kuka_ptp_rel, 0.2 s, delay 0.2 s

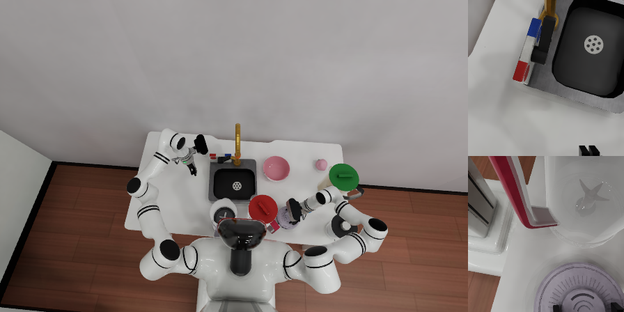R joints 29 68 41 89 -93 58 -75, 241 -255 63, -6 25 -97, 98 22 0, 60. L joints -60 -77 -67 -60 105 -93 42, 413 235 213, 3 -8 -100, -94 -34 0, 4. Camera -23 16 1345, 42 2 -91, 5 -100 0

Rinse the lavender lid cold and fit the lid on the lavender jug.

R: PTP_REL {A1 -0.32, A2 -0.47, A3 0.09, A4 0.75, A5 -0.17, A6 -0.38, A7 0.23}
R: GRIP(9.5)
L: GRIP(4.5)
